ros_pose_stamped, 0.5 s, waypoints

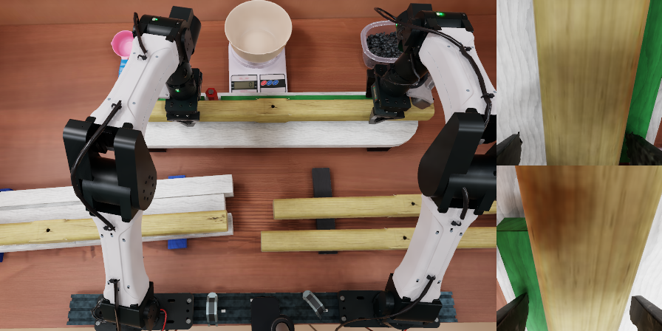R 433 -255 87, -4 17 -98, -100 1 4, 68. L 433 164 91, -2 0 -100, 100 -2 -3, 68. Camera 62 22 783, 32 1 -95, -1 -100 -2
right_pose: {position: {x: 0.4327, y: -0.2550, z: 0.0874}, orientation: {x: -0.700, y: 0.709, z: 0.077, w: 0.046}}
right_gripper: {position: 0.0679}
left_pose: {position: {x: 0.4332, y: 0.1640, z: 0.0914}, orientation: {x: -0.716, y: -0.698, z: 0.007, w: 0.010}}
left_gripper: {position: 0.0680}

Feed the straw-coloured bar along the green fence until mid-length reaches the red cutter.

right_pose: {position: {x: 0.4332, y: -0.2561, z: 0.0906}, orientation: {x: -0.698, y: 0.711, z: 0.072, w: 0.049}}
right_gripper: {position: 0.0682}
left_pose: {position: {x: 0.4331, y: 0.1640, z: 0.0914}, orientation: {x: -0.716, y: -0.698, z: 0.008, w: 0.011}}
left_gripper: {position: 0.0690}
